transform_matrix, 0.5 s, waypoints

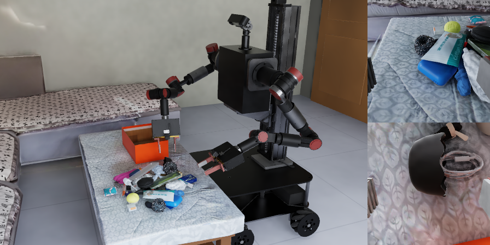R 440 40 94, 6 37 -93, 98 -17 0, 70. L 389 401 156, 93 0 -36, -1 -100 -2, 70. Camera 943 1677 869, -32 -88 -34, -94 34 0
right matrix: 0.161 0.985 0.064 0.440 0.913 -0.173 0.369 0.040 0.375 -0.001 -0.927 0.094; gripper: 0.070
left matrix: 0.363 -0.010 0.932 0.389 -0.020 -1.000 -0.003 0.401 0.932 -0.018 -0.363 0.156; gripper: 0.070

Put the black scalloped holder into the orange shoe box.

right matrix: 0.203 0.976 0.080 0.443 0.904 -0.218 0.367 0.061 0.376 -0.003 -0.927 0.050; gripper: 0.058
left matrix: 0.362 -0.010 0.932 0.389 -0.020 -1.000 -0.003 0.401 0.932 -0.018 -0.362 0.155
